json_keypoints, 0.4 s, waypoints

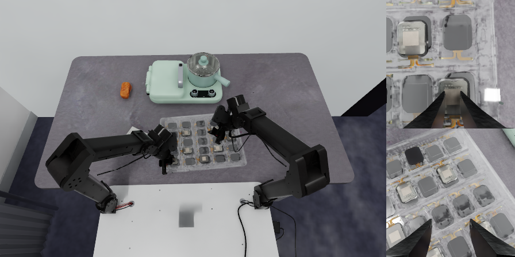R 285 -114 125, 24 56 -79, 92 -40 0, 40. L 185 58 28, 2 -42 -91, -100 -6 0, 16. Camera -145 -11 916, 48 -3 -88, -3 -100 2
{"right": {"points": [255.9, -181.7, 219.6, 257.2, -102.1, 124.9, 312.5, -126.0, 124.7]}, "left": {"points": [182.0, 108.2, 136.6, 166.7, 57.0, 27.6, 202.7, 59.2, 27.5]}}

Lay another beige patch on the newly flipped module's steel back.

{"right": {"points": [256.0, -181.7, 219.8, 257.1, -102.3, 125.0, 312.3, -125.7, 124.9]}, "left": {"points": [179.7, 109.0, 134.6, 167.7, 58.8, 25.3, 197.0, 60.7, 25.1]}}
